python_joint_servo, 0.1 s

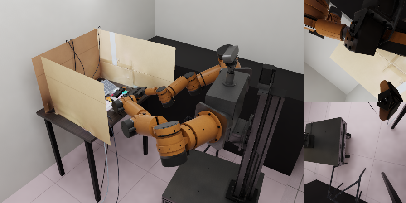R joints 160 -102 10 34 -1 -68 -85, 716 -86 34, -26 21 -94, -71 63 33, 150, tips -94 -45 167, -184 -206 115, -161 -230 108, -37 -90 43, -19 -109 35. L joints -153 -97 -93 23 1 -34 68, 784 -75 158, 4 -94 33, 11 -33 -94, 151, tips -95 47 167, -184 208 114, -160 229 104, -37 91 41, -18 109 34. Torso joints 407. Base. Camera -191 1350 1267, 38 -73 -56, -89 -46 0
right.servo_j([2.787, -1.774, 0.177, 0.592, -0.009, -1.184, -1.489])
right.gripper.move(0.150)
right.move_thumb(-0.094, -0.045, 0.167)
right.move_index(-0.184, -0.206, 0.115)
right.move_middle(-0.161, -0.230, 0.108)
right.move_ring(-0.037, -0.090, 0.043)
right.move_little(-0.019, -0.109, 0.035)
left.servo_j([-2.664, -1.697, -1.630, 0.404, 0.010, -0.602, 1.194])
left.gripper.move(0.151)
left.move_thumb(-0.095, 0.047, 0.167)
left.move_index(-0.184, 0.208, 0.114)
left.move_middle(-0.160, 0.229, 0.104)
left.move_ring(-0.037, 0.091, 0.041)
left.move_little(-0.018, 0.109, 0.034)
torso.move(0.407)
base.move(0.000, 0.000, 0.000)

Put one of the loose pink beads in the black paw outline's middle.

right.move_thumb(-0.094, -0.046, 0.167)
right.move_index(-0.183, -0.206, 0.116)
right.move_middle(-0.161, -0.230, 0.107)
left.move_thumb(-0.095, 0.046, 0.167)
left.move_ring(-0.037, 0.091, 0.042)
left.move_little(-0.019, 0.109, 0.035)
base.move(-0.007, -0.006, 0.017)
